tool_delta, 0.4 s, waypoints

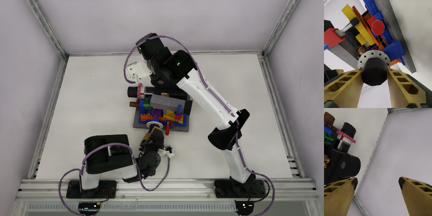R -57 617 558, -27 62 74, -39 -77 50, 82. L -53 877 389, 9 9 99, -56 83 -2, 44. Camera 966, -2 87 49, 100 2 0

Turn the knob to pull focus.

R500500500500500500501 L503503500500502504518
